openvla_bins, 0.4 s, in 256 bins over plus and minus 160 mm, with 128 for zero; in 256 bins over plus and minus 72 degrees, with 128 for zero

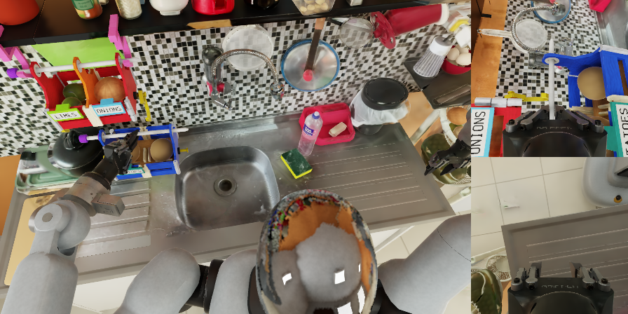R 634 53 951, 0 55 84, -100 0 0, 48. L -263 -62 799, 29 -68 67, 0 70 71, 10. Camera 1127, 0 -55 -84

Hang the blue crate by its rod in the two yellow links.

128 128 128 128 128 128 124 74 126 108 153 123 129 0
